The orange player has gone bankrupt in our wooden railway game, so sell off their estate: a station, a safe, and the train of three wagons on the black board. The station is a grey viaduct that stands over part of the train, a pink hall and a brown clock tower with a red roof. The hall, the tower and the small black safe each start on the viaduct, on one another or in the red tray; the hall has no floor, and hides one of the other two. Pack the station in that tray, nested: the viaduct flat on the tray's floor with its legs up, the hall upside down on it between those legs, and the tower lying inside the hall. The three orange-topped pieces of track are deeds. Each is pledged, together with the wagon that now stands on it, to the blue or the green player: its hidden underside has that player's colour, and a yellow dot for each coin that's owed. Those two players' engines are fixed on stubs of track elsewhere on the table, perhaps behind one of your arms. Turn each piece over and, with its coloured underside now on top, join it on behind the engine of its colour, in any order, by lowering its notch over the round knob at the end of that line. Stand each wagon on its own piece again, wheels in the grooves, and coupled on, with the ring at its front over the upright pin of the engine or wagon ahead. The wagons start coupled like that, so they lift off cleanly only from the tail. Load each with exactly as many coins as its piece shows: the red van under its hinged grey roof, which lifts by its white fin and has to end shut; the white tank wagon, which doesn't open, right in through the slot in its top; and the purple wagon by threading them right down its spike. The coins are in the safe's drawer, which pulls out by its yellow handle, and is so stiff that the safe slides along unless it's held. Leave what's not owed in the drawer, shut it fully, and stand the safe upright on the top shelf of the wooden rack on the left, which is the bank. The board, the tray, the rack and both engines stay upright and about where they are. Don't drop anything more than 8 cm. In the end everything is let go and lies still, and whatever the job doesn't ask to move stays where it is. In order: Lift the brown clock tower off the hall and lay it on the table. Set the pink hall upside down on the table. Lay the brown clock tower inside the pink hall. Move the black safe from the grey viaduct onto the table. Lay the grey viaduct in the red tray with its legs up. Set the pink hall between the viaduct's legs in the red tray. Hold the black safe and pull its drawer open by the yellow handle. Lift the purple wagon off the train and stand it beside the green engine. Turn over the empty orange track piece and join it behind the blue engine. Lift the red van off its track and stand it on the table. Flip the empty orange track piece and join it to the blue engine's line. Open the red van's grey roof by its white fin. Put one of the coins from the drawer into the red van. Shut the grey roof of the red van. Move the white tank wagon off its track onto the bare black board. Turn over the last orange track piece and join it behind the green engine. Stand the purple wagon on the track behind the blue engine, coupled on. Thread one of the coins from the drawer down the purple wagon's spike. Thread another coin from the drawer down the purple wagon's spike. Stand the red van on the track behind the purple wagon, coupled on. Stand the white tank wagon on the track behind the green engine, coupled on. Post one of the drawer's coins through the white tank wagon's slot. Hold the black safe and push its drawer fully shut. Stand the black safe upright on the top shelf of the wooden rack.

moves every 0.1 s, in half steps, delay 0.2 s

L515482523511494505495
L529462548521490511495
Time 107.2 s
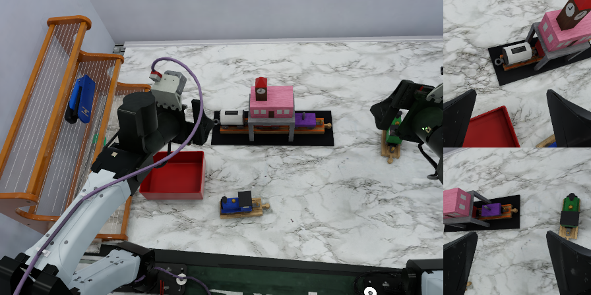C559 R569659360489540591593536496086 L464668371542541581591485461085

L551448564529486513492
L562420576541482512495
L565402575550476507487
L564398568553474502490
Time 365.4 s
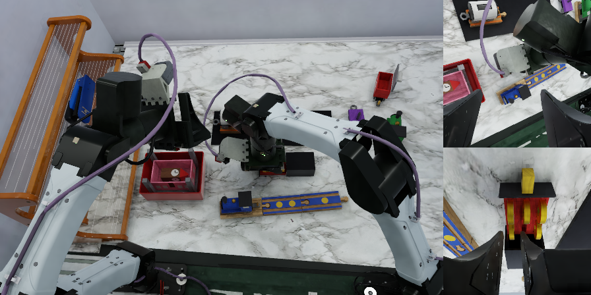C559 R510710353499600503502497600022 L467653351550562561586461468070

R496498503
R496498503
R496498503
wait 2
R498496499
R498496499
R500494500
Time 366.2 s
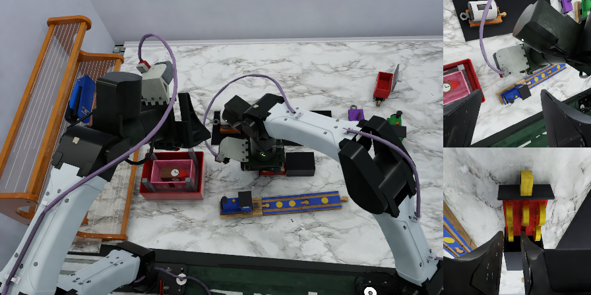C559 R510710354499600503502497600022 L467653351550562561586461468070

R500494500
R500492500
R498492499502498501479
R500492500500500500479
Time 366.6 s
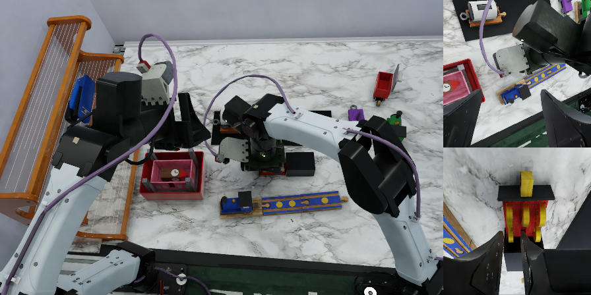C559 R510711354499600503502497600022 L467653351550562561586461468070

R500492500500500500488
R498492499
R498492499
R500492500
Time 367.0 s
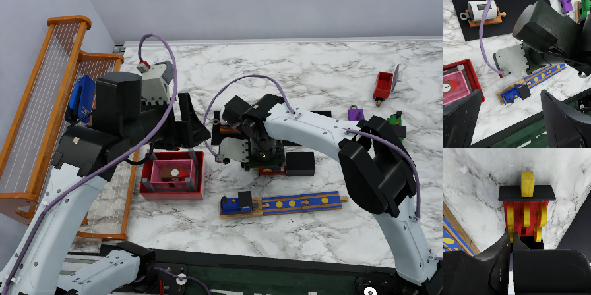C559 R510711354499600503502497600005 L467653351550562561586461468070

R500466500502500501496
R500438500503500504496
R499414497
R496394496
R511388514505502503496
R527390531507502499496
R554410579514508503496
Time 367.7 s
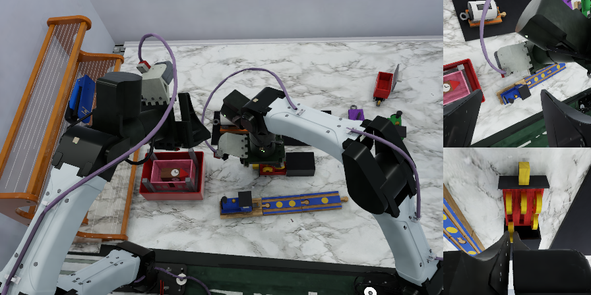C559 R510702354499600503502497600005 L467653351550562561586461468070

R578432620522512505496
R610454642526516502496
R620462648529514501496
R616464639531510500496
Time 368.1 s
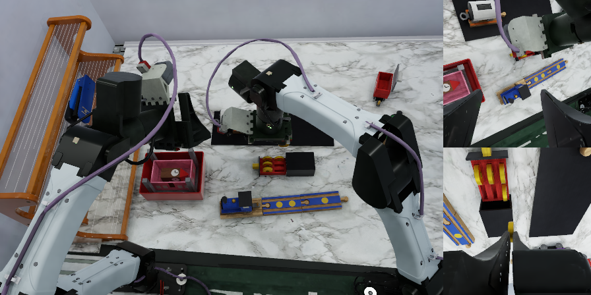C559 R519692369496599512509489599005 L467653351550562561586461468070

R611462634534508499496
R615460627533508497496
R622454626534508495496
R635454619533510492496
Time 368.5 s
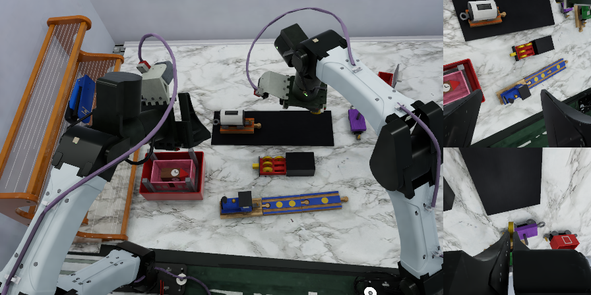C559 R540688388498597524518476595005 L467653351550562561586461468070

R640456609530510490496
R651458592522512487496
R654458577517512484496
R648466561513510482496
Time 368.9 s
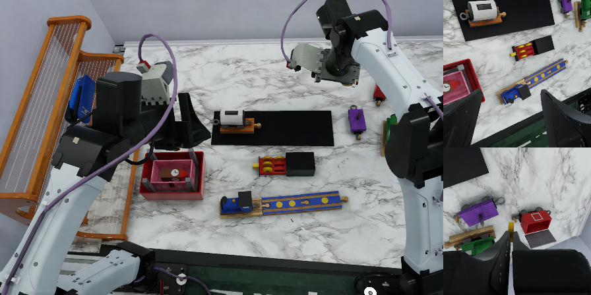C559 R563682403504593537525464590005 L467653351550562561586461468070

R640478542508510484496
R593506524505504487496
R546528519506500492496
R507528517507496495496
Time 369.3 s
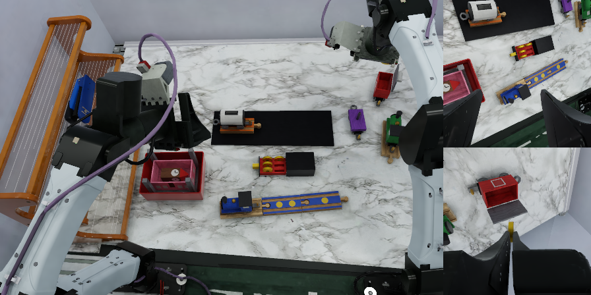C559 R587678411513590541530456585005 L467653351550562561586461468070

R492504516510496498496
R488468523517496502496
R486466524516498504496
R485468517513498502496
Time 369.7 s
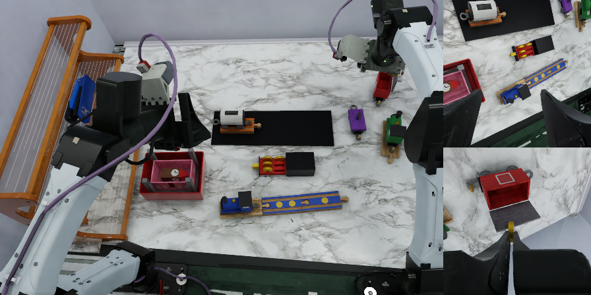C559 R589689410515592537528461588005 L467653351550562561586461468070

R486468515513498502496
R486468515513498502496
R486468515513498502496
R487468513511498501496
R487470513510498503496
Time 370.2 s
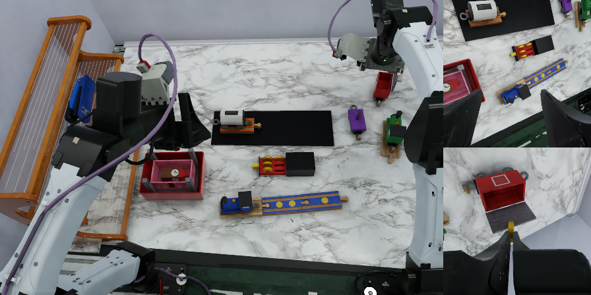C559 R589688411515592537528460587005 L467653351550562561586461468070

R487470513510498503496
R487468513510498503496
R487468512511498501496
R487470512511498501496
R487472512510498503496
R487472512510498503496
R487472512510498503496
R487472512510498503496
R487472512510498503496
R490472511511498501496
R490472511511498501496
R490472511509498500496
R489472508508498502496
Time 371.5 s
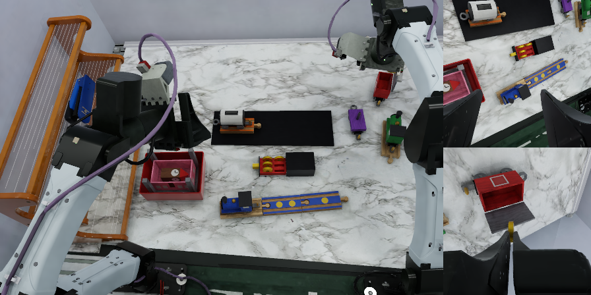C559 R588688411514591538528459587005 L467653351550562561586461468070

R489474508508498502496
R489472508508498502496
R492472507508498502496
R492474507508498502496
R492472507508498502496
R492474507508498502496
R492474507508498502496
R492472507508498502496
R492472507508498502496
R487496509506500501496
R482520509504502502496
R481538511
R482550509
R486538511504504504496
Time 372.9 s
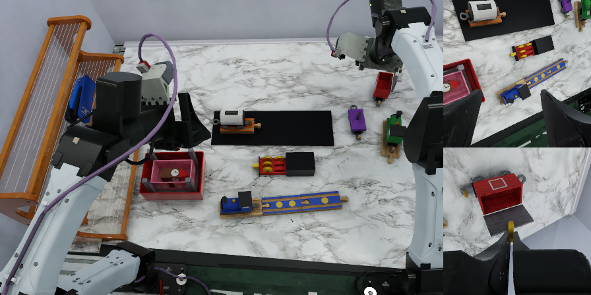C559 R587690411514591538527459587005 L467653351550562561586461468070

R491528513507504504496
R492518516509504504496
R492520512507504504496
R493518510505502503496
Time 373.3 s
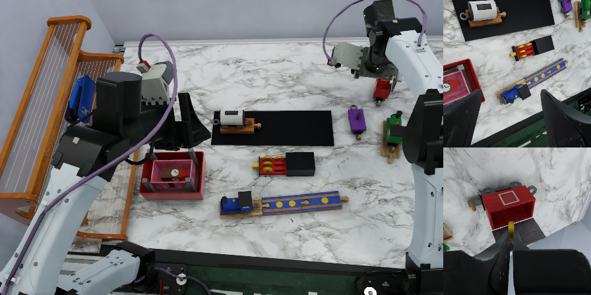C559 R586697412514592537527460588005 L467653351550562561586461468070

R493514510505502503496
R493516510505502503496
R494518508505502503496
R493514505
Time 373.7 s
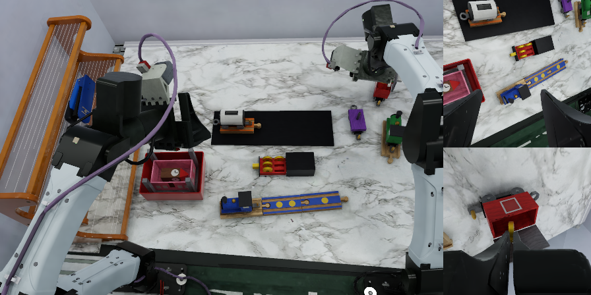C559 R586700412514591538527460587005 L467653351550562561586461468070

R495508506
R494498508505502503496
R497494510505502503496
R500492509
